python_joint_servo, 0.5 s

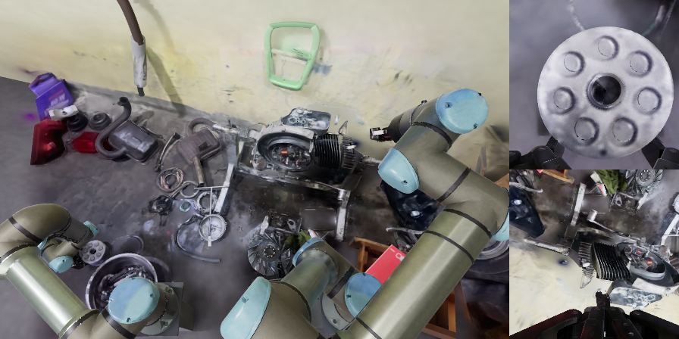R joints 46 -128 111 -96 -70 -42, 373 -364 909, 49 0 -87, -3 100 -2, 0. L joints 142 -3 77 -160 -99 -60, 294 846 24, 6 -16 -99, -92 -40 0, 81. Camera -114 -8 1547, 52 -1 -85, -1 -100 0
right.servo_j([0.794, -2.228, 1.935, -1.676, -1.230, -0.728])
right.gripper.move(0.000)
left.servo_j([2.482, -0.045, 1.346, -2.800, -1.725, -1.050])
left.gripper.move(0.081)

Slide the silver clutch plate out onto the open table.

left.servo_j([2.458, -0.054, 1.383, -2.832, -1.729, -1.073])
left.gripper.move(0.080)
